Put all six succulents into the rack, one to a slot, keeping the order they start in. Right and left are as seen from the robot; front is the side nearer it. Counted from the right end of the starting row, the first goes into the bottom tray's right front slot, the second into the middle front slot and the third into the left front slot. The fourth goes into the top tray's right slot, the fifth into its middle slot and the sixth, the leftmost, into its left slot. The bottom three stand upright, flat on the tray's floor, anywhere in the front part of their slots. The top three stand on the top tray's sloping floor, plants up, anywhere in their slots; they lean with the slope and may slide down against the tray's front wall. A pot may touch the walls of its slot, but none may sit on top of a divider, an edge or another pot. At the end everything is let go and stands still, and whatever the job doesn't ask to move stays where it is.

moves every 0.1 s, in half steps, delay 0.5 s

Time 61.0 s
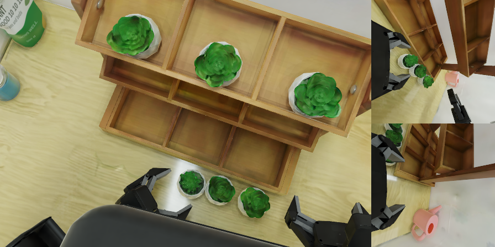C577 R560689263508559580599503488107e540625140 L493702267572555543551500414075e398632190

L514524508
L518524508
L520522509
L512514507e501512522
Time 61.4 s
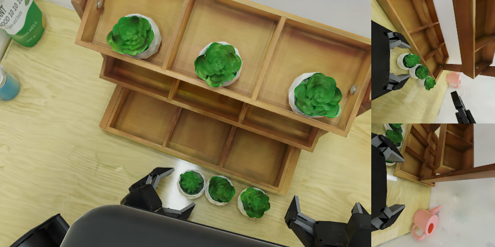C577 R560689263508559580599503488107e540625140 L495707268572554543551500414075e400635193

L516510509e499514525
L520514509
L517510507
L509504505500502500470
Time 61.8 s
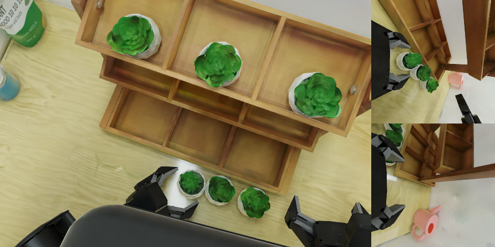C577 R560689263508559580599503488107e540625140 L497712269572555543551499414075e402638195

L504500500500502500470
L503500499500500500479
L501502498500500500490
L501502498500500500490
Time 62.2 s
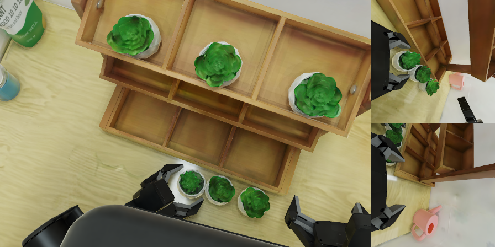C577 R560689263508559580599503488107e540625140 L500715271572554543551500414075e403640199

L501502498500500500491
hold
L499490497
L498476496
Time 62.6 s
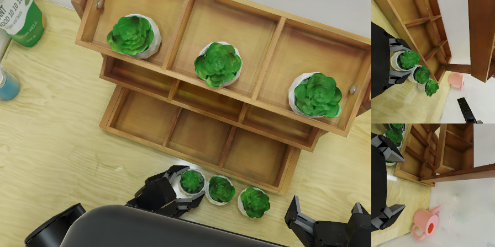C577 R560689263508559580599503488107e540625140 L500715272573554543551500414055e404641199

L497468498
L497468501
L498468503e483492502
L498466503e482492503
L501464503
L502464501
L502464501
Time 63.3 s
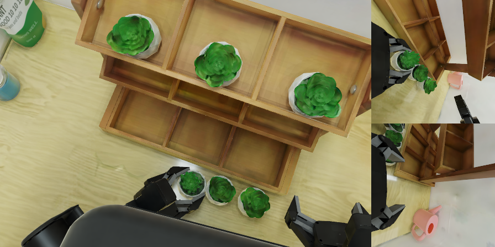C577 R560689263508559580599503488107e540625140 L500711271572555542551499414055e402640198

L499470502
L499470502
L500468504
L501466505
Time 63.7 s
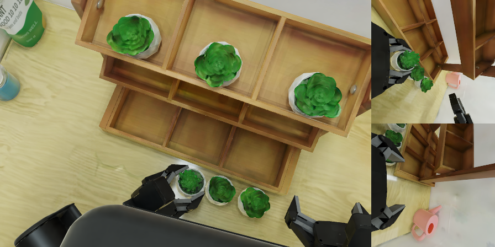C577 R560689263508559580599503488107e540625140 L500706271572555542551500414055e400638198

L500470504
L498482503
L498492503
L498496503
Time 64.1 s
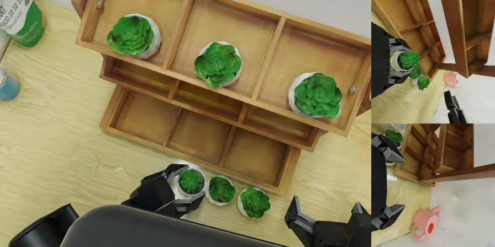C577 R560689263508559580599503488107e540625140 L500700271572555542551499414055e398637197

L501496503
L501496503
L501496503
hold
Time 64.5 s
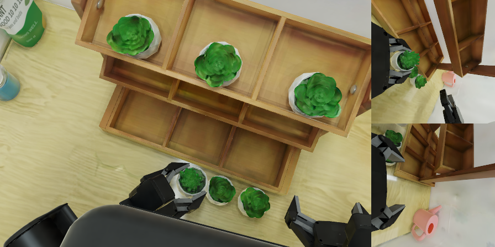C577 R560689263508559580599503488107e540625140 L500696271572554542551499414055e398636196

hold
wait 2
L489504526502498501490e507506504
L461512591503492502490e528522512
L427516659503482502490e550540522
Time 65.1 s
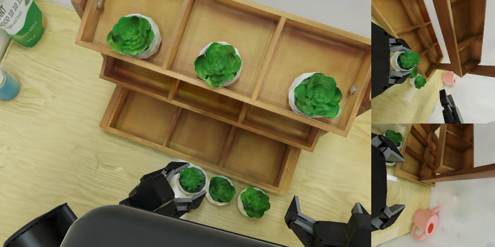C577 R560689263508559580599503488107e540625140 L500696271573554542551499414055e398636196

L398508688503474502490e564546530
L397500667501474498490e562540529
L424496611500480496490e545528521
L465498549499488497490e522512510
L494500510
hold
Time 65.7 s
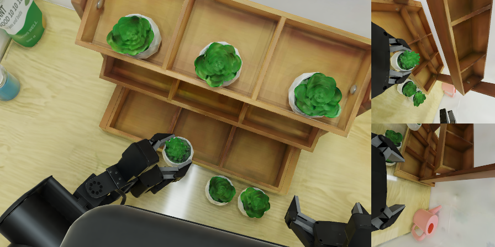C577 R560689263508559580599503488107e540625140 L490698291569555547556501417055e403640199

hold
hold
hold
hold
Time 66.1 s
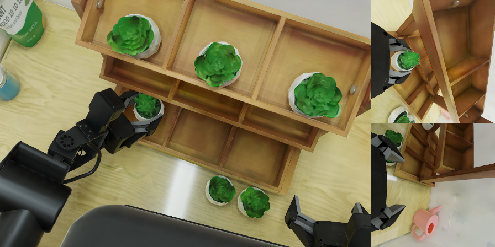C577 R560689263508559580599503488107e540625140 L478698309564554555565500424055e411645202

L502510504e501502505
L505534512e505508519
L508560518e510514531
L509574521e514518540
L507568520e513516538
L504546516e509512528
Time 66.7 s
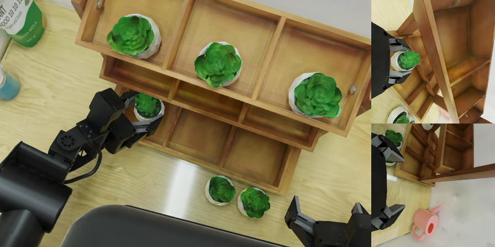C577 R560689263508559580599503488107e540625140 L478698309564554555565500424055e411646203

L504518509e505506515
L502504504
hold
hold
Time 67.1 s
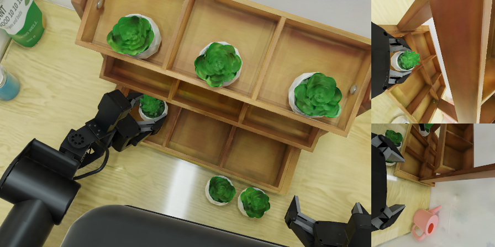C577 R560689263508559580599503488107e540625140 L479710312564554555565500424055e413648208

hold
L498502499500500500521
L498502499500500500521
L498502499500500500515
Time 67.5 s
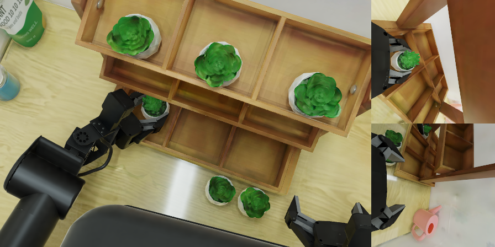C577 R560689263508559580599503488107e540625140 L480713314564554555565500424055e414649211

hold
hold
hold
hold
hold
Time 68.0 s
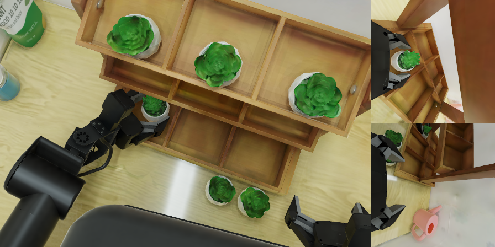C577 R560689263508559580599503488107e540625140 L480714314564554555565500424073e414649211

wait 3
L494494494e497498494
L478476483499500497500e488488472
L456452468499498497500e480476447
L434434455e473462427
L426420444500496500500e468450415
L427414439e467444417
L437418441499502502500e472442424
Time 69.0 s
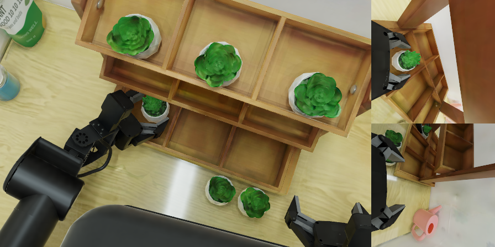C577 R560689263508559580599503488107e540625140 L479713313565553555565499424075e413648209

L452432451500504504500e478450441
L470456469e487466462
L488480484e494482483
L496494495
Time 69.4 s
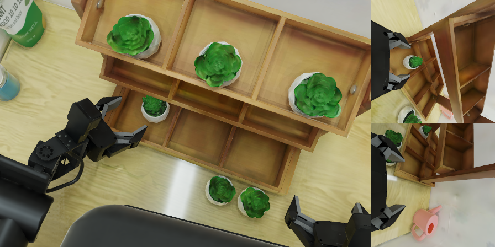C577 R560689263508559580599503488107e540625140 L467698305565552556566499425075e408641196

hold
hold
hold
hold
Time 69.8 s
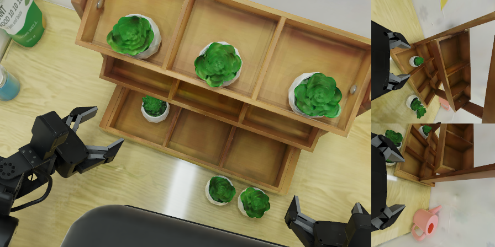C577 R560689263508559580599503488107e540625140 L459687297565553555565500424075e404633186

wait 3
R487506499501494498500e508498498
R451522493504480498500e531490490
R405540477505462496500e556480486
R373552452504452498500e569474484
R373548436504452500500e565474487
R411534442502466501500e546480492
R461518468497486501500e521490496
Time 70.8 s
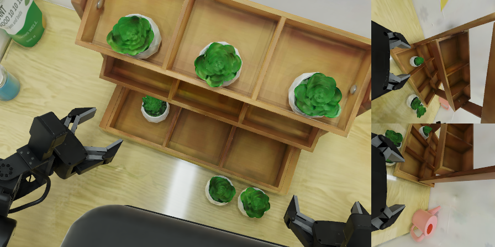C577 R558689263506558582600502492107e542625140 L459686296564553555565500424075e404632185

R489506491
hold
hold
hold
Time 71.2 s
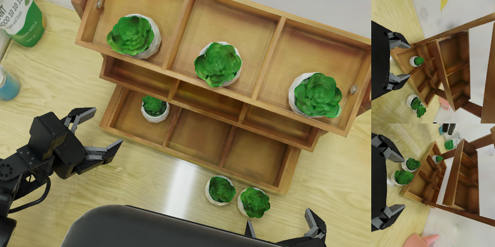C577 R537697255482554582598499521107e553621137 L459686296564553555565500424075e404632185

R499520506500498500469
R497542512500496500469
R496558519500496500476
R495564525502496501494
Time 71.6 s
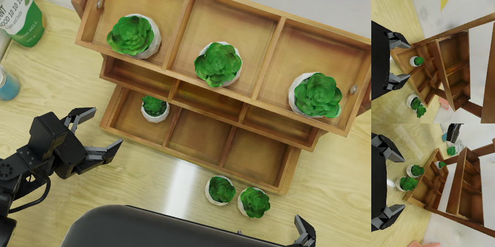C577 R533698253479555581597500525107e555620137 L459686296564553555565500424075e404632185

R493554528
R495542529
R492526530
R491520527e509524528
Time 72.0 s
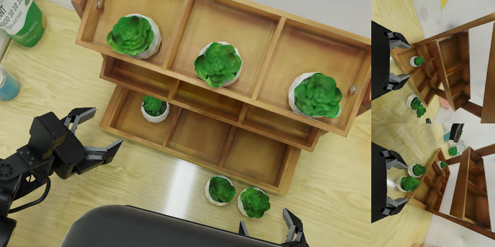C577 R533704254478555581596500527079e556623140 L459686296564553555565500424075e404632185

R494508518500498500470e512514516
R499502506500496500470
R499500502500500500479
R502502501500500500490
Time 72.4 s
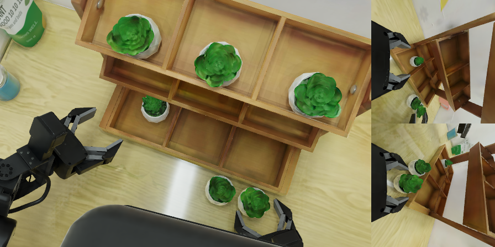C577 R532714259477554581596500528076e555631146 L459686296564553555565500424075e404632185

R502502501500500500491
R502502501500500500491
hold
R502478497
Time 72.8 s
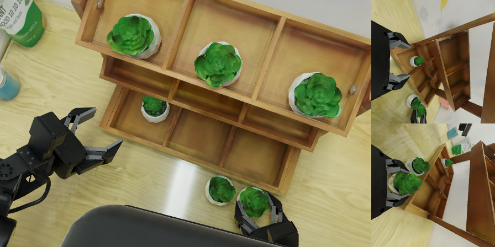C577 R531715262476554580596500529056e556633149 L459686296564553555565500424075e404632185

R501454494
R502428497
R501418498
R500426500
R499438502
R500466500
R502486501
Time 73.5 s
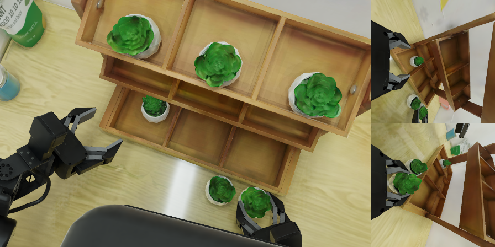C577 R531710261475555580596500529056e556631147 L459686296564553555565500424075e404632185

hold
hold
hold
hold
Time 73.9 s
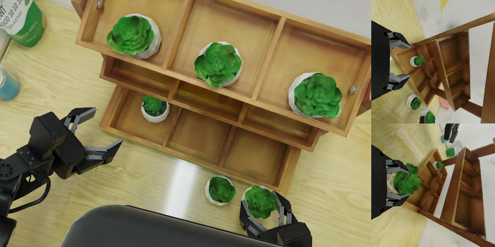C577 R531697261475554580596500529056e558626142 L459686296564553555565500424075e404632185

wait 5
R502502517500504500490e492512509
R506510557499514497490e477544533
R505510604501522498490e459576567
R494498635502522501490e453588590
R486486633503518502490e457578595
R484480597505510503490e471550571
R488488544e487522534
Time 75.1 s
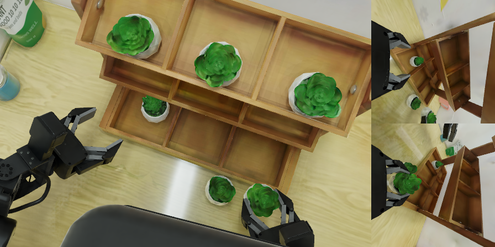C577 R532697263478555581596500526056e557628144 L459686296564553555565500424075e404632185

R494498510
R496502500
R496502500
R496502500
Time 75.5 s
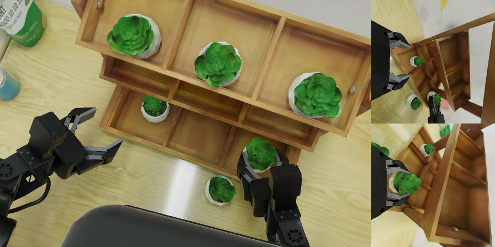C577 R532697286490555583599499512056e549641158 L459686296564553555565500424075e404632185

R496502500
hold
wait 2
R500512504e499504506
R500538512e503510518
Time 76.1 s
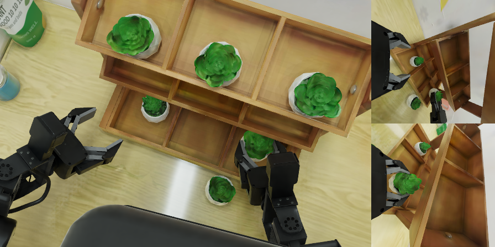C577 R531696289490554583599500512056e548643161 L459686296564553555565500424075e404632185

R503566518e509516533
R507580520e514520540
R512574519e514518540
R511550513e509512528
R508522507e504506514
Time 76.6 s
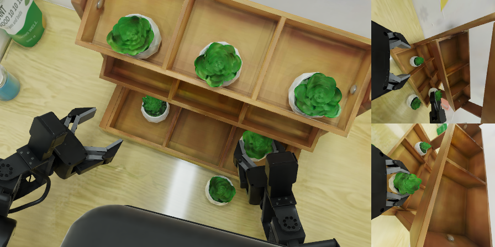C577 R531698290490554583599500512056e548644162 L459686296564553555565500424075e404632185

R501504503
hold
hold
hold
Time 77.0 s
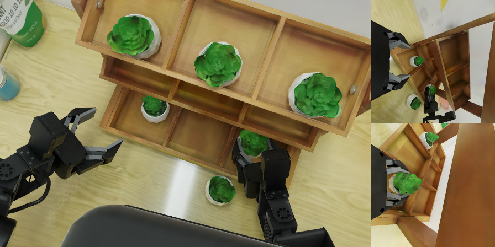C577 R532712293490554583599500512056e550647169 L459686296564553555565500424075e404632185

R500500500500500500521
R500500500500500500521
R500500500500500500515
hold
hold
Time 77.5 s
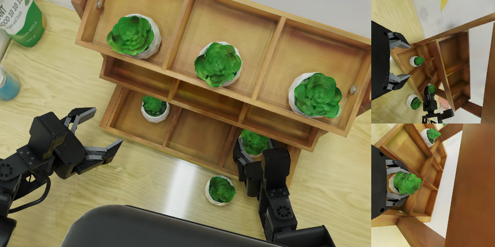C577 R533714294490554583599500512056e550648170 L459686296564553555565500424075e404632185

hold
hold
hold
hold
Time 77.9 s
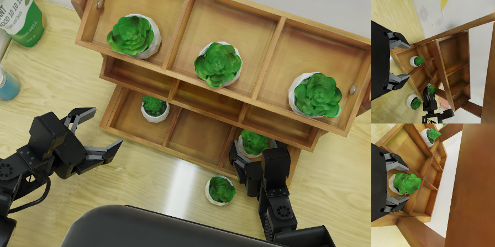C577 R533714294490554583599500512075e550648170 L459686296564553555565500424075e404632185

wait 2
R499492490e497496489
R498472467e491482460
R504448437e484466428
R510432418e481448408
R515424414e482438407
R515430426e486440420
R513452450e491458448
R510482475e497480477
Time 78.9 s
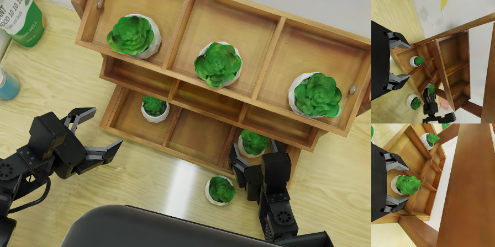C577 R532710290490554584599500512075e549645165 L459686296564553555565500424075e404632185

R505498491
R504500498
hold
hold
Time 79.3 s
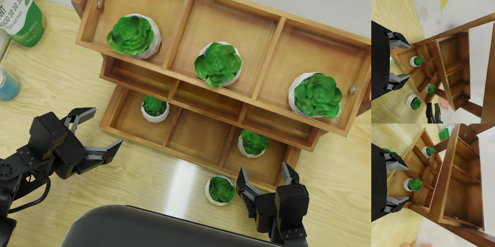C577 R534695276490554584599500512075e546636150 L459686296564553555565500424075e404632185

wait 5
R461510475501490498500e519490490
R389526420501470498500e555466472
R363536389496464502500e565458468
R420526426494480503500e533476482
R476508477497494501500
hold
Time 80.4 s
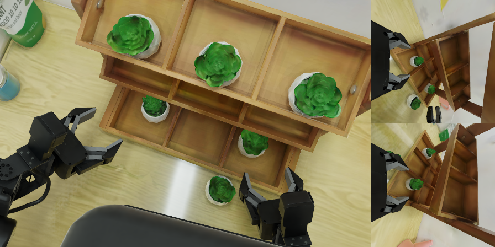C577 R534694274490554584599499512075e547633147 L459686296564553555565500424075e404632185

hold
hold
hold
hold
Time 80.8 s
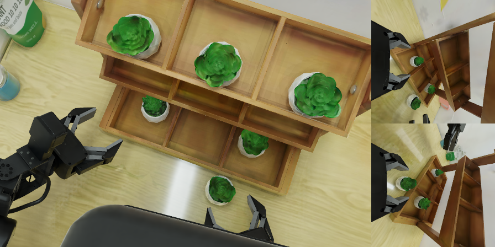C577 R516698259476555580596500528075e555627143 L459686296564553555565500424075e404632185

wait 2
R496522507
R495542513
R493560519
R493564524
R492554526
R493542528e503532539
R490526529e508526535
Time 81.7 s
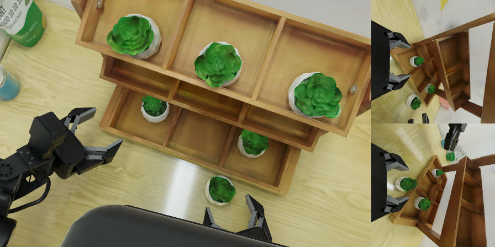C577 R516701260476554580596499529075e554629144 L459686296564553555565500424075e404632185

R491518527
R494510518501500503471
R499504506499500502471
R500502500500500500480
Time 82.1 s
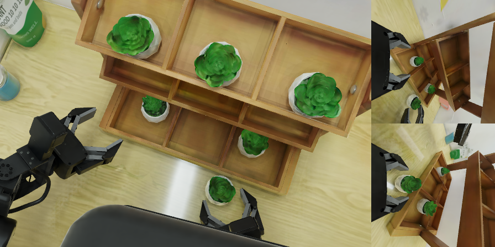C577 R514712264476555580596499529075e552636150 L459686296564553555565500424075e404632185

R500502500500500500491
R498502499500500500492
R500502500500500500492
R498500499500500500492
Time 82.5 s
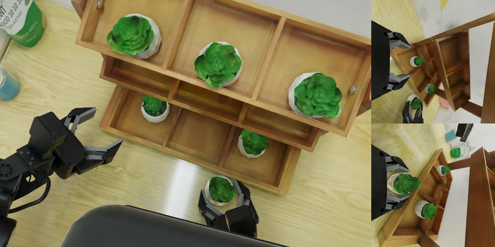C577 R513715268476554581596500529061e553639155 L459686296564553555565500424075e404632185

R499478497
R501454494
R502428497
R504418500e524476475
